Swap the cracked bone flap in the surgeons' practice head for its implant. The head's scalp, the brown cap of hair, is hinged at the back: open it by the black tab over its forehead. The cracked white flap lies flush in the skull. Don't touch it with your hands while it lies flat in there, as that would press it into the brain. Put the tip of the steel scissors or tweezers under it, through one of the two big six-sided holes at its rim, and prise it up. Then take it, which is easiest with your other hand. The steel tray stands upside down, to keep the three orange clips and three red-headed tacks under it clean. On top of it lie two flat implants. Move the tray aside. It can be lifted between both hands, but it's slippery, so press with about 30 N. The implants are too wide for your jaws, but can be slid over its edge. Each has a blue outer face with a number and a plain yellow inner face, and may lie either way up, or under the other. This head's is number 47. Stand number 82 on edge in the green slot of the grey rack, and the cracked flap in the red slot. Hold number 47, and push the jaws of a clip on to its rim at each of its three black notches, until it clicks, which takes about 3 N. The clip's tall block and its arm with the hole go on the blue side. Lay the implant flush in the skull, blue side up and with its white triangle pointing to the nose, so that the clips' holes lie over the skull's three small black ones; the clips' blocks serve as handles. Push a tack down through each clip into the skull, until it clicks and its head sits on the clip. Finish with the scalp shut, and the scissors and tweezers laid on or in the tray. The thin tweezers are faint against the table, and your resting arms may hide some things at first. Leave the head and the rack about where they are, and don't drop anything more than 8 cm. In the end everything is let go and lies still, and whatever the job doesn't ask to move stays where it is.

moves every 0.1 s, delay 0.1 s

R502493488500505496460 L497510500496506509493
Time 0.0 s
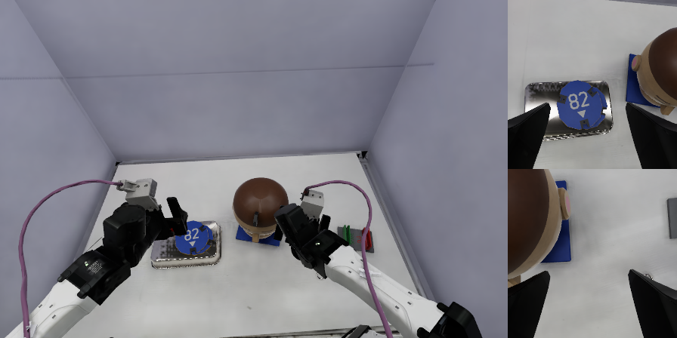C550 R531678343513565575597508477087 L440651343509540591598480499086

R504486476499509492460 L493520499492512519493
R489465470507510488460 L484535502484521532495
R474442473517509487486 L475544504479529541500
R451440485525505490491 L469544504476537542500
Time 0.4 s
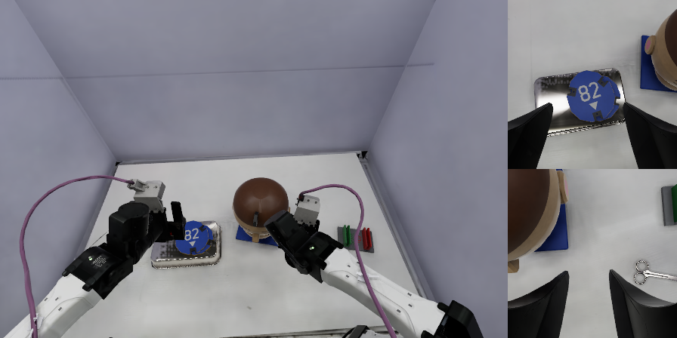C550 R527675336517565574597503476040 L437659343510552585599496491080

R439449495529503492500 L468539503476543540500
R442472502526503492500 L468535500476550533500
R445487505523502493500 L469535497475554528500
R461493505518503495500 L470535494476559518500
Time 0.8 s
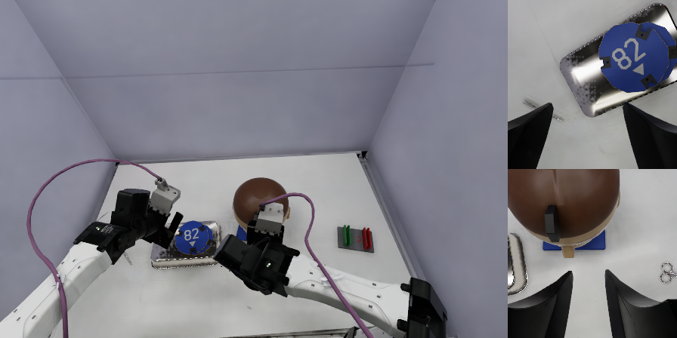C550 R505665331516548587598500482035 L425675344512578562587522456080

R472492505514502498500 L472534491476563510500
R486486505512503501500 L476531490481565497500
R494483506510503502500 L480527490485566486500
R499482506509503502500 L483521492493557476500
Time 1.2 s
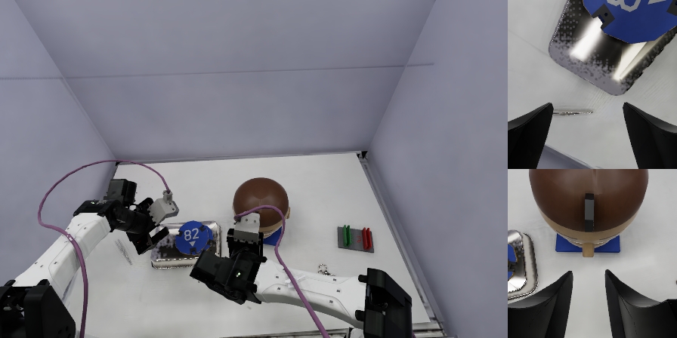C550 R496668331516540590599497483035 L413688343527592528552511415080

R499484505507503501500 L486515494498549470500
R499485504507503501500 L490507497502534472500
R500485504506502501500 L494501499504522477500
R501488503505502500500 L503494499504513483500
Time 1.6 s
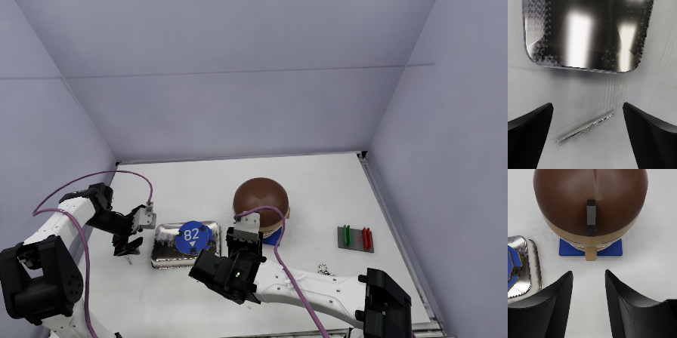C550 R495666331517538591598500482035 L402698343552585508517498402080

R502493501503501499500 L508489498503508488500
R501495501 L510487499502505491500
R501498500 L509488498501503493500
L507490498500502494500
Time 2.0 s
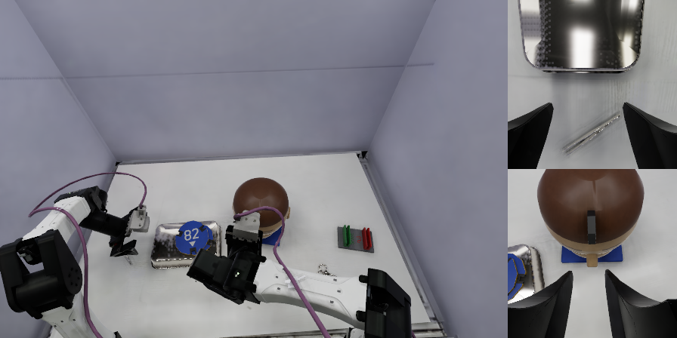C550 R495663332518534592598501481035 L402698343559581506509501400080

L506490498499501495500
L505492498499501496500
L504495497498500497500
L502499496
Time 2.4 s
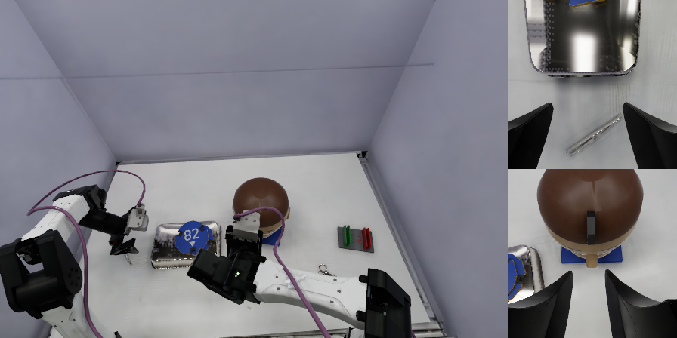C550 R495663332518534592598501480035 L404696343561579506508502400080

L501500497
hold
hold
L499500502
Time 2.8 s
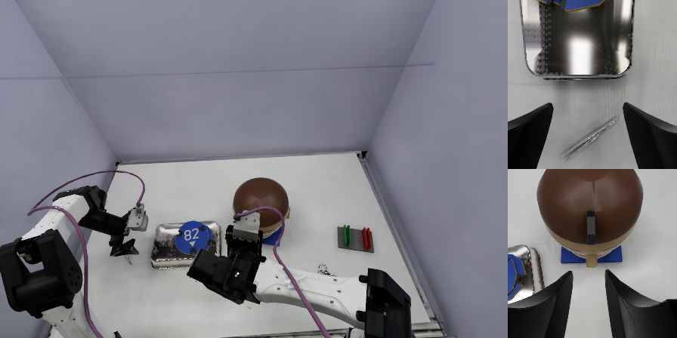C550 R495663332518534592598501480035 L404696342563578505508500400080

L499500502
hold
hold
hold
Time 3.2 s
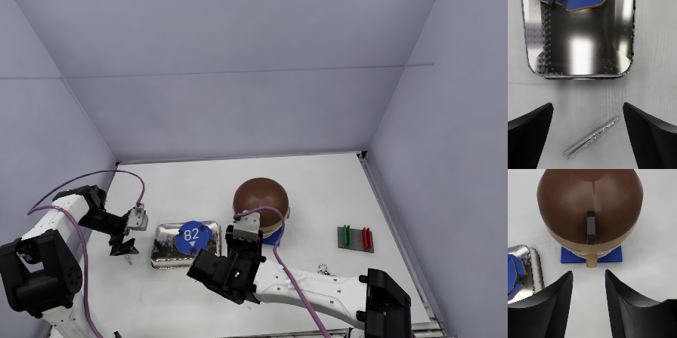C550 R495663332518534592598501480035 L404695343563578505508500400080

hold
R500503510500499500500
R499504520501497501500
R502508527
R506509529500498502500
R503505527500499504500
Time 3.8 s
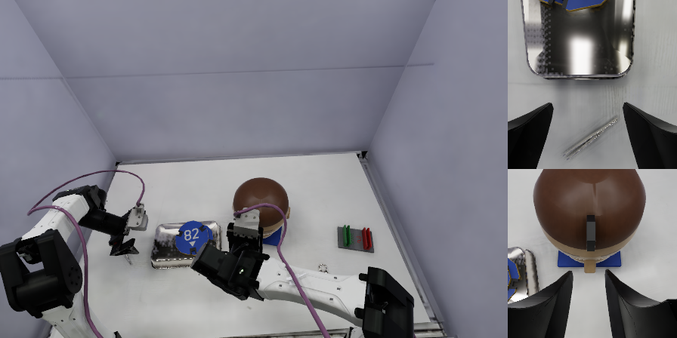C550 R497666336518533592598498481035 L404695343563578505508500400080

R500503524501498504500
R501505521501499504500
R504508519500499502500
R502505513
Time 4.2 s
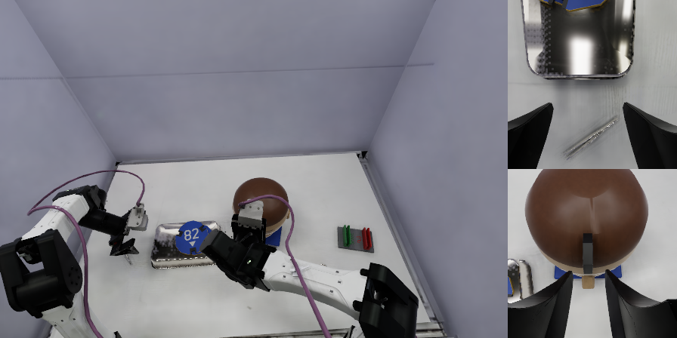C550 R499668343519533592598498481035 L404695343563578505508500400080

R499503509
R497502504500498503495
R497503503500499503495
R498504502500499502493
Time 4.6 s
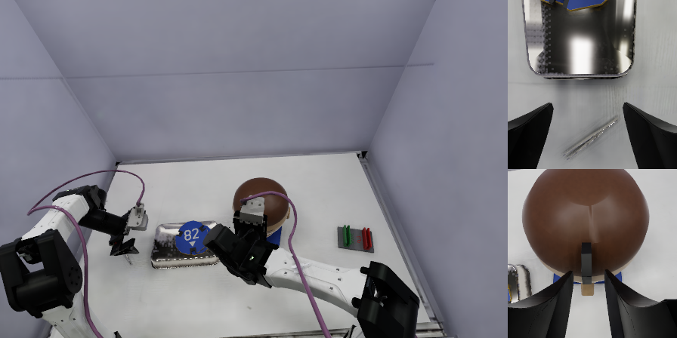C550 R499668345519533592598498481033 L404695343563578505508500400080

R499503502500499502493
R499503502500499502493
R500501502500500502493
R500499501500500502493
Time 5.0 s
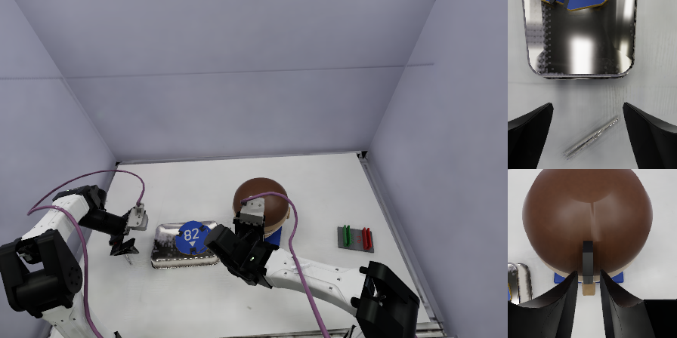C550 R499669346518534592598499482023 L404695343563578505508500400080

R500498500500500501493
R500498500500500501493
R500498500500500500493
R500498500500500500494
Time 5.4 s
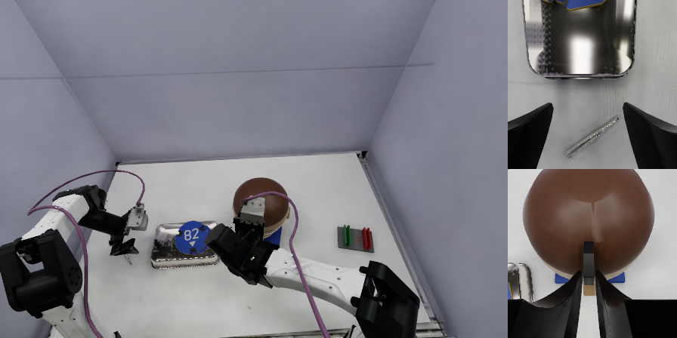C550 R499670346517534592598500482014 L404695343563578505508500400080

R500498500500500500495
R500498500500500501495
R500498500501500501495
R500498500501500501495
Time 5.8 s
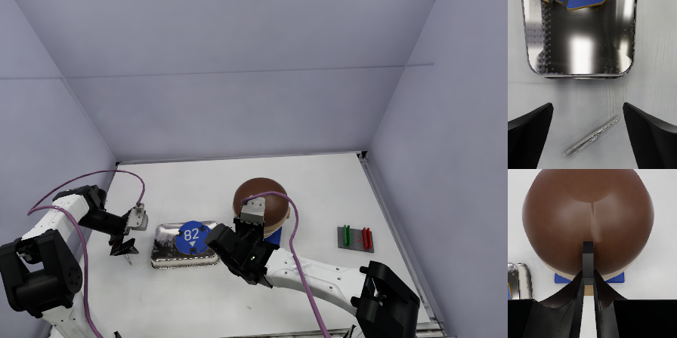C550 R499670346517534592598500482010 L404695343563578505508500400080

R499498500501500500506
hold
hold
hold
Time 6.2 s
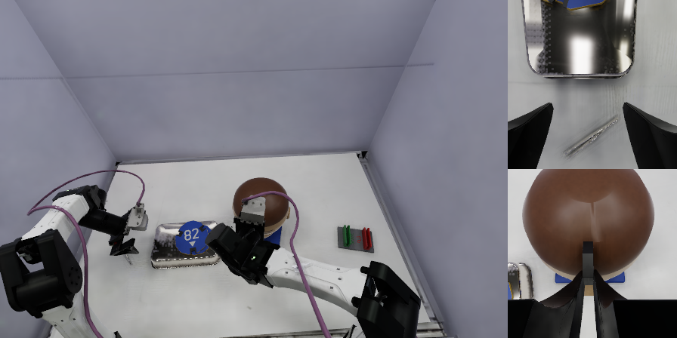C550 R499670346517535592598500482010 L404695343563578505508500400080

R501491502
R503484504501500498500
R503477506
R502470508502500498500
R504458512503500497500
R505451516504500497500
R505444523505500497500
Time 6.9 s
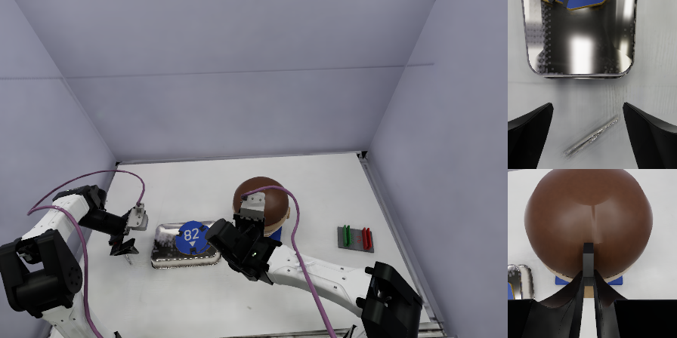C550 R499665347516535592599498483010 L404695343563578505508500400080

R506440528506500498500
R506442533506499498500
R506447536505499498500
R507452540505499498500
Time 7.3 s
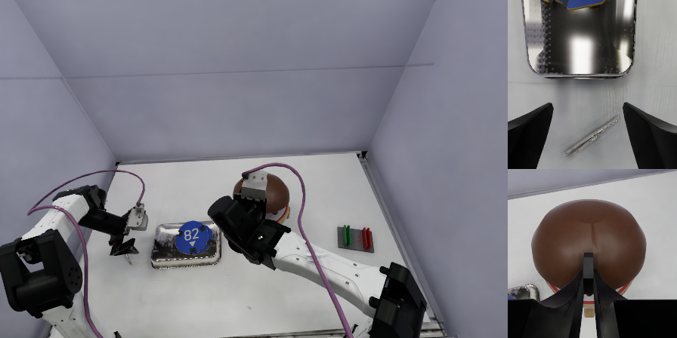C550 R500650355517530594598500483010 L404695343563578505508500400080

R507457543504499497500
R507462546505499497500
R508466549505499497500
R508471552505499497500
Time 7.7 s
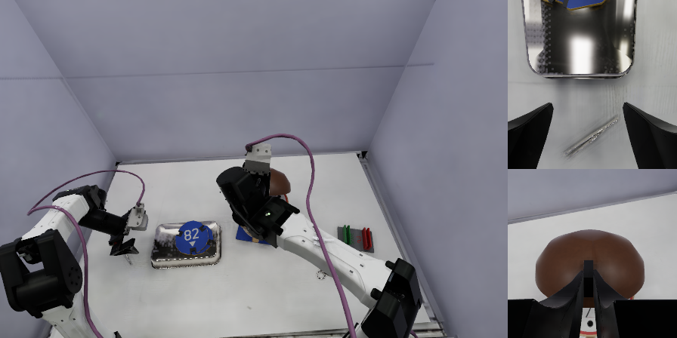C550 R503637366516526595599501483010 L404695343563578505508500400080

R509476555505500498500
R509481557505500498500
R509486558505499498500
R510493559504499498500
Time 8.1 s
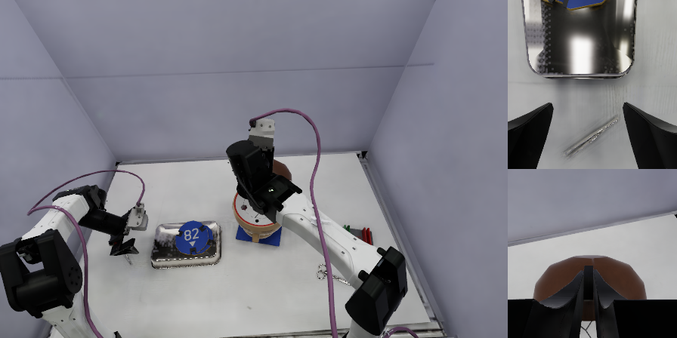C550 R505631379517522596598501483010 L404695343563578505508500400080

R510498559504499499500
R509503553
R508507546
R507510539501500499500
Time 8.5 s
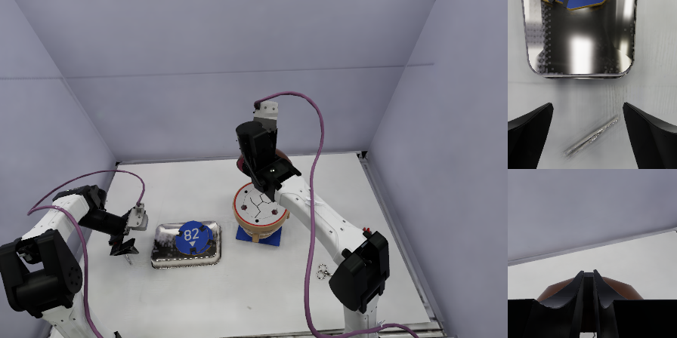C550 R508628394518518597598501482010 L404695343563578505508500400080

R508511536
R506510528
R504509520
R503508513499500500525
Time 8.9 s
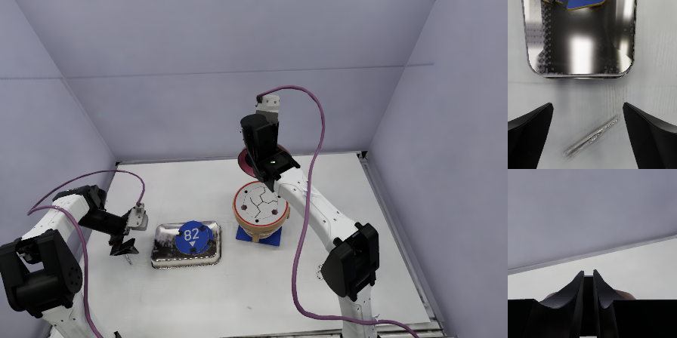C550 R509629403518517597598500482010 L404695343563578505508500400080

R502508511499500500524
R502508511499500500520
R497509508
R493508504
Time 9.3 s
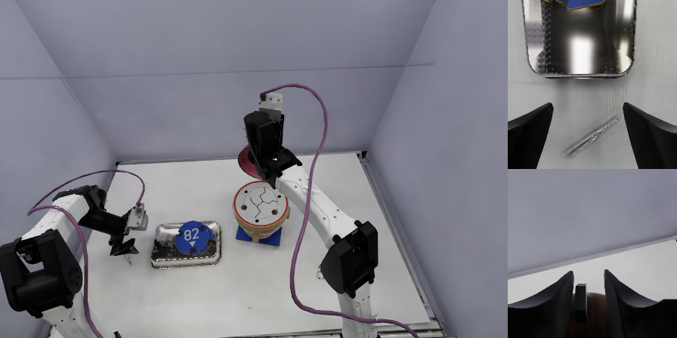C550 R512629406520517597598501480034 L404695343563578505508500400080

R493504501
R495499499
R496482498508499499500
R496469499516500498500
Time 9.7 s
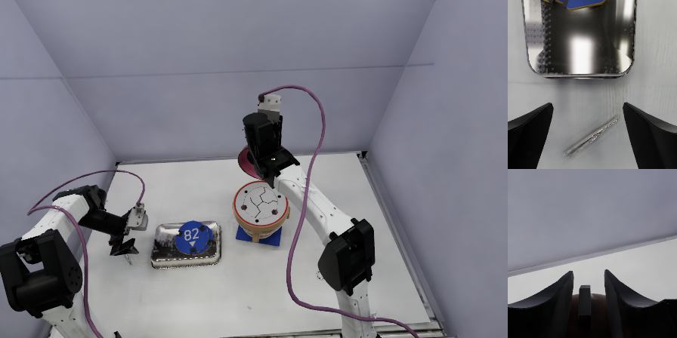C550 R511631407519517597598500481034 L404695343563578505508500400080

R497469498517500497500
R498473494516500497500
R501473491512501499500
R505471489510502501500
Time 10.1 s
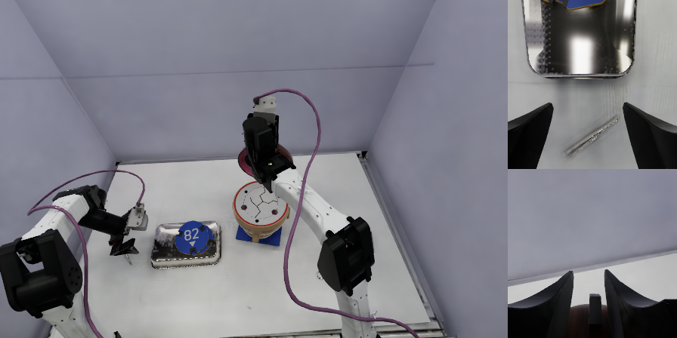C550 R509631409517508598599497483034 L404695343563578505508500400080

R507471489508502502500
R507476488506502502500
R506481489504502502500
R506484489503502501500
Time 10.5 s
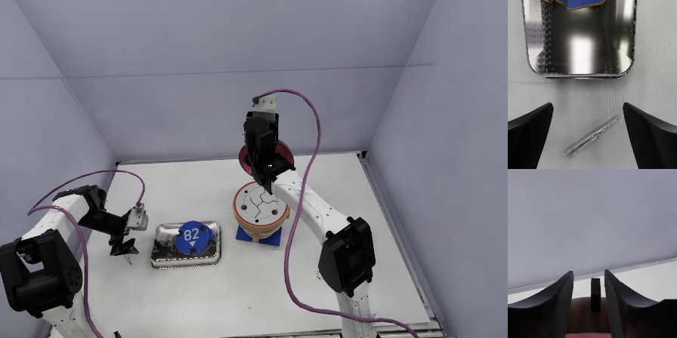C550 R509627409517503599599498483034 L404695343563578505508500400080

R505487490503502501500
R503490493
R500497497
R499502501
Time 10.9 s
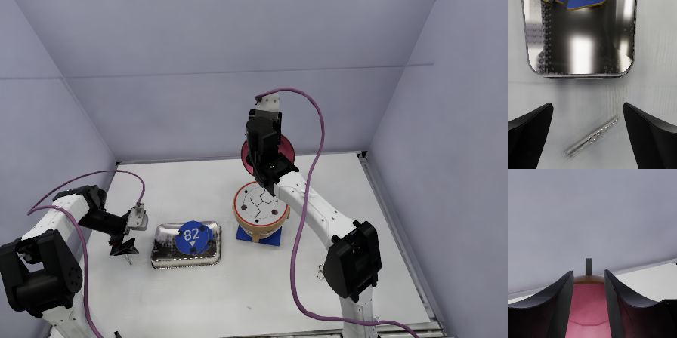C550 R510622406519499598598500481034 L404695343563578505508500400080

R499507502
R498507502
R498507502
R498506502
R499506502
R498506502
R498506502
R499505502
R497504490
R496503478499501500500
R494501465
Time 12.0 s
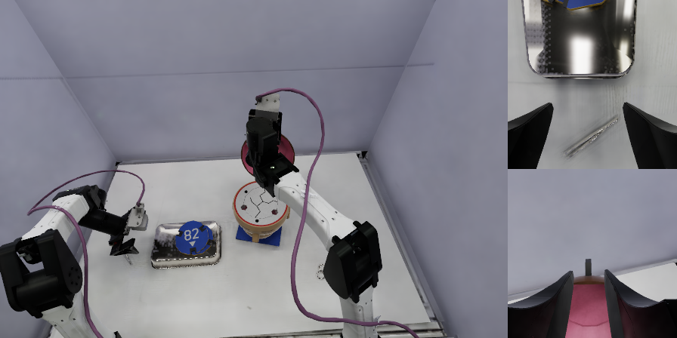C550 R510622406519499598598501481034 L404695343563578505508500400080

R495487454502502502500
R499468450503502502506
R503460451503502501506
R495456459499492493505
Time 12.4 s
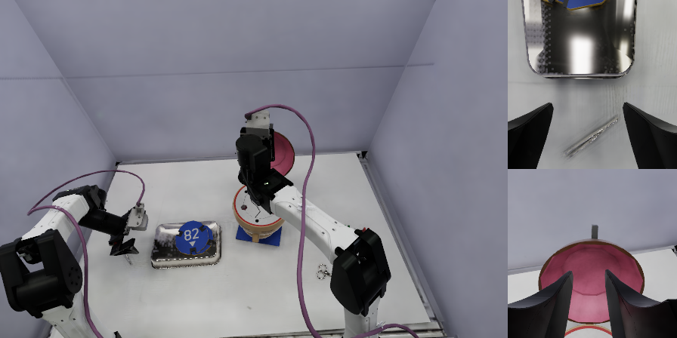C550 R505628394517504598598495483037 L404695343563578505508500400080

R485462465493482483500
R468495471488472473500
R454520475485464467500
R447547471484459465500
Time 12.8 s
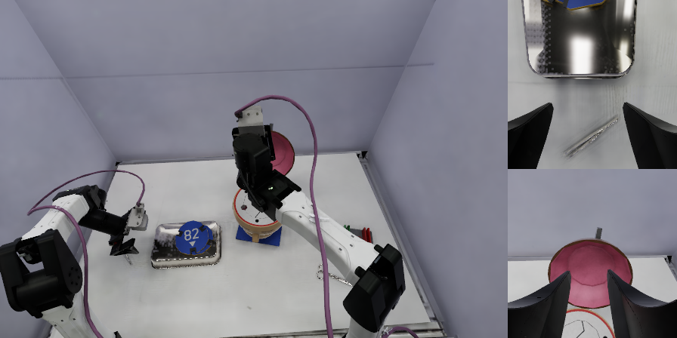C550 R500620384504507600598481498040 L404695343563578505508500400080

R446565468483456463500
R450572461484455465500
R453567456485454468500
R458560449487453472500
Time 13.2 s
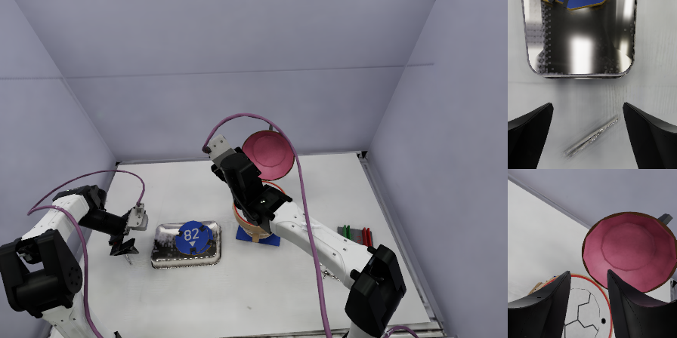C550 R485642375471530591578452541040 L404695343563578505508500400080

R462555444488453476500
R467553439489453480500
R470551436489453482500
R473550438491455487500
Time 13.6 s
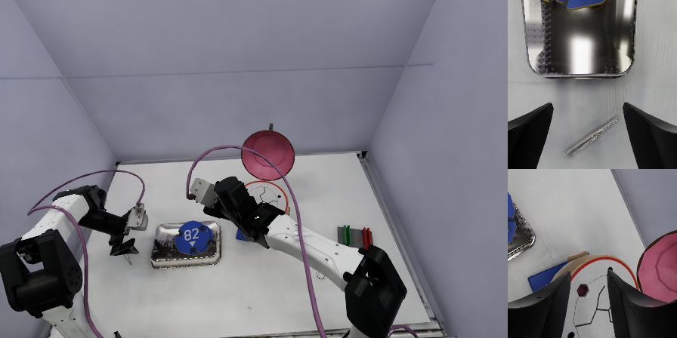C550 R476665359448554567538445574040 L404695343563578505508500400080

R474549440492457490500
R477551455494466495500
R477550470496475499500
R481543486497485501500
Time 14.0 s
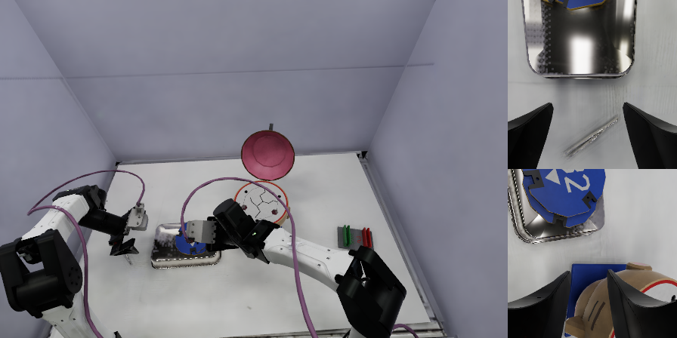C550 R471683343438568539500451587040 L404695343563578505508500400080

R485543495497492500500
R489528498498495501500
R491511499499497502500
R491499499500497504500
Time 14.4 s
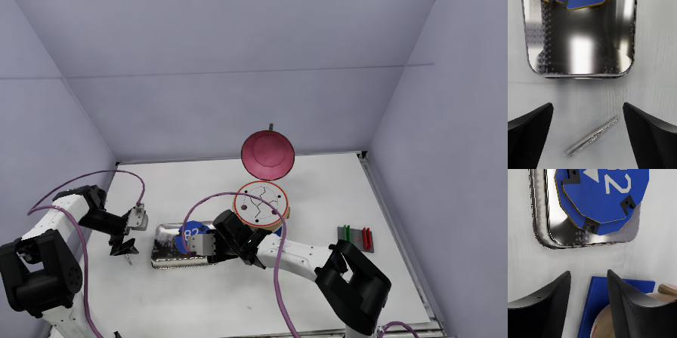C550 R469696340438572532492454588040 L404695343563578505508500400080

R492496500500498504500
R492497499500498503500
R494498499500498503500
R494499498
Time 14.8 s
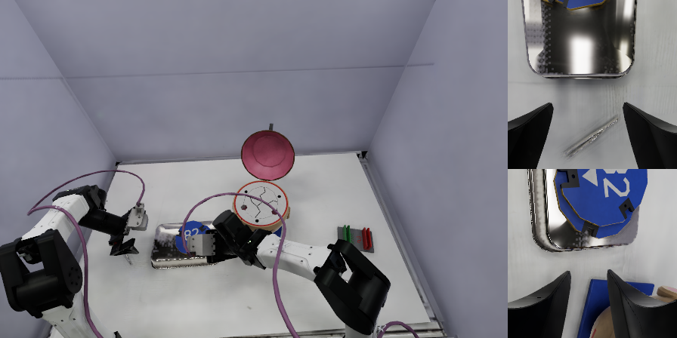C550 R469696340436570532492453588040 L404695343563578505508500400080

R496499499
R498501499
R500502499
R501502500
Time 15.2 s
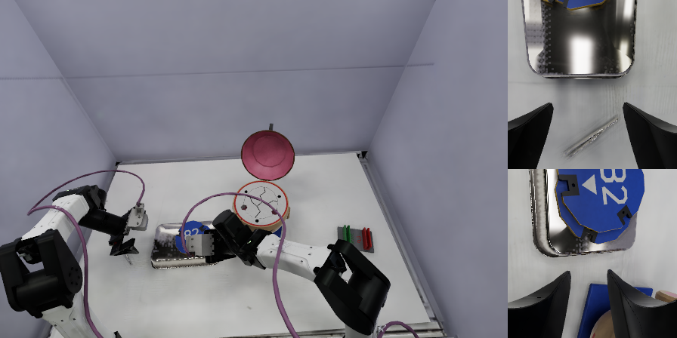C550 R467695340434569531492453588040 L404695343563578505508500400080

R501502500
R501502500
R501502500
R501502500
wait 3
R500509508500500501500 L501515505502500500500
R499517515501499502500 L502529511504500501500
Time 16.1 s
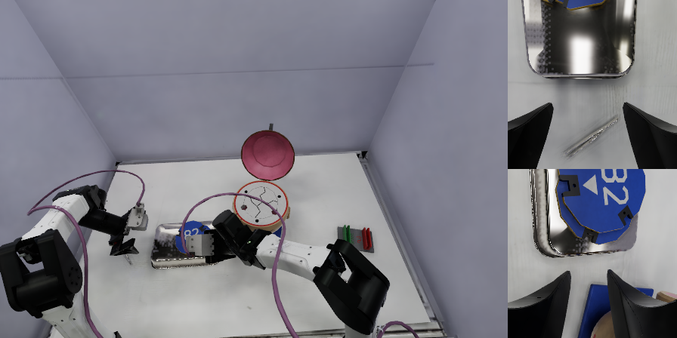C550 R467696340434569530491453588040 L404696343562578505508500400080

R500527519501499501500 L504539509503500500500
R502531520 L506543503
R503525520501501500500 L508536502500500499500
R501517518 L509529502
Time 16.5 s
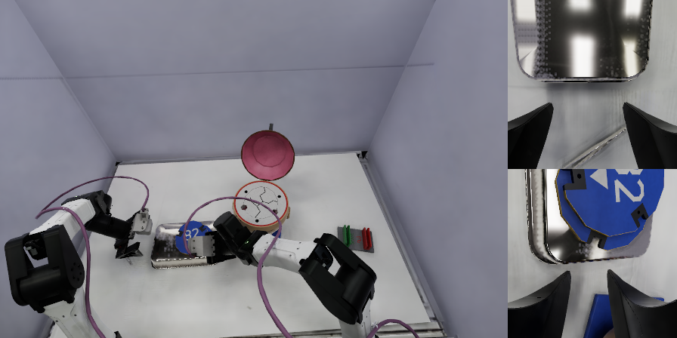C550 R467705343435570529490454588040 L404705344562578506508501400080

R497510514 L512519502
R493505511502500502500 L515514498500500499500
R494500510502500503500 L513508498
R495495509502500503500 L508504499
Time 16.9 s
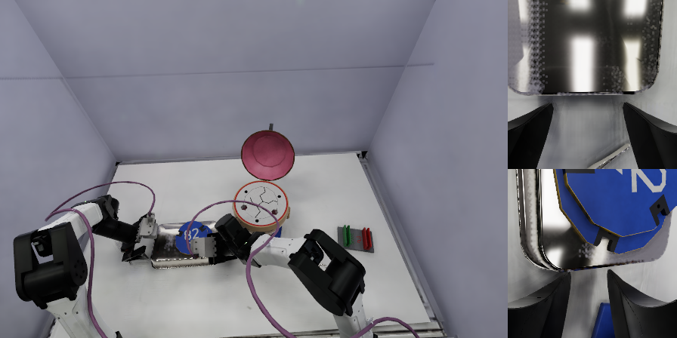C550 R467712345436571528489455589040 L407711344562578505507501400080

R495492509502500503500 L504502499
R496492508 L503502498
R497493508 L504502498
R497492508 L504502498
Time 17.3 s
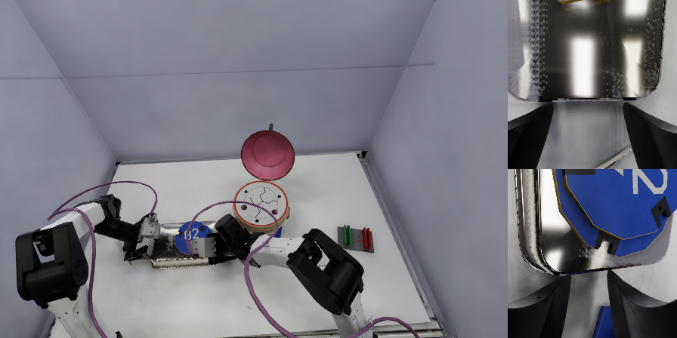C550 R466712345436571529489455589040 L408711344562578505507501400080

R497492508 L503501498
R497493508 L503500499
R498494506 L503499500
R499497503 L502498501
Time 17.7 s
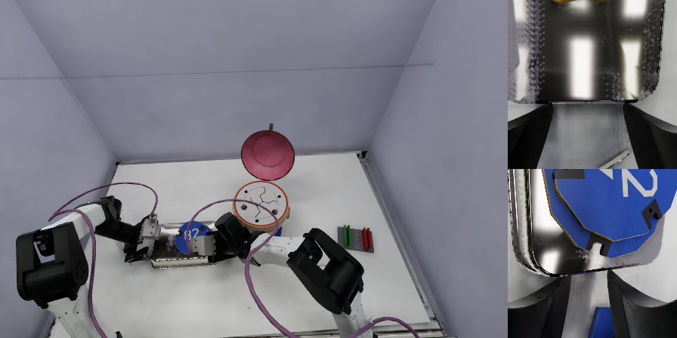C550 R466711346435570529490454588040 L408712344562578505508500400080

L502498501
L501498501
L501498501
hold
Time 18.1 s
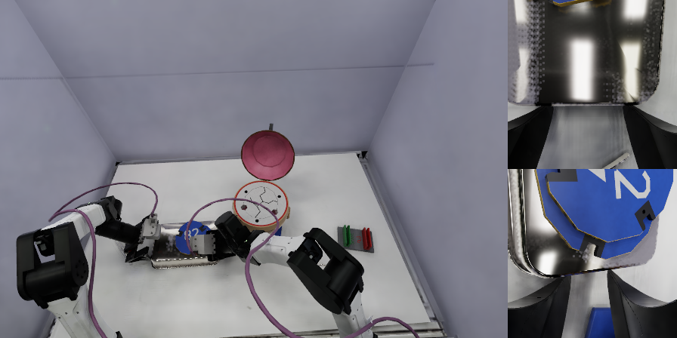C550 R465710347434569530491453588040 L408712344563578505508500400080

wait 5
R491495498500498502500 L506497499500500498500
R482490497501496505500 L514495499500501496500
R476485495502494507500 L519494498499501493500
R471480495503493510500 L523493497499501491500
R452463488505487518500 L536488494498501484500
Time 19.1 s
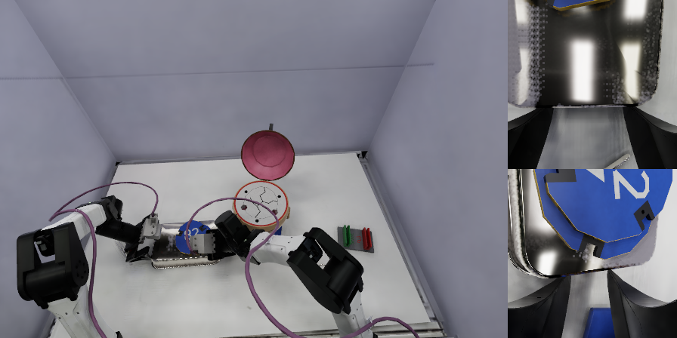C550 R465710348434569530490453588040 L409712344563577505508501400080

R434447482508481525500 L550482491496502478500
R418427472510475533500 L564474489495502471500
R401408463513468540500 L577467486494502464500
R396391462516466545500 L581460486494502461500
R391374461519464549500 L585452486494502459500
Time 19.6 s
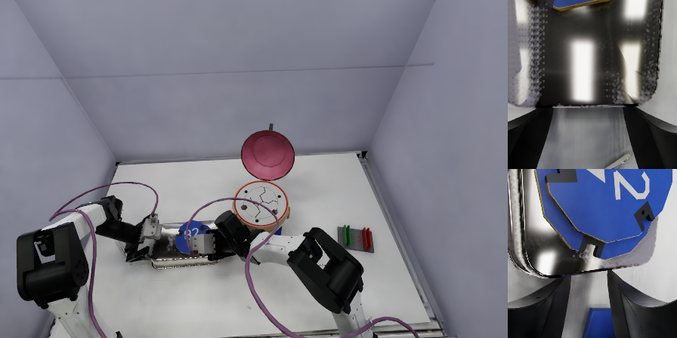C550 R465710348434569530489453587040 L409712344563577506508501400080

R392370460518465548500 L584447486494502459500
R393365460517465548500 L584441486494502459500
R394359459517466548500 L583435485493502459500
R395354458517466548500 L583430486493502459500
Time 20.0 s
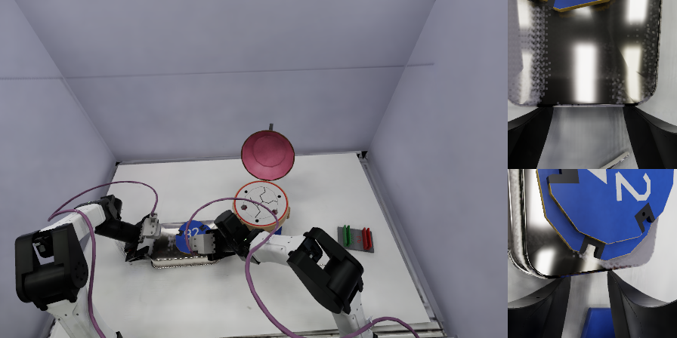C550 R465710348434570529489453587040 L409710344563577506508502400080

R397349455517466549500 L583428484493502459500
R398345453518466549500 L583430481494502459500
R401345448518466549500 L582436475493501460500
R402348443518466549500 L582441470492501460500
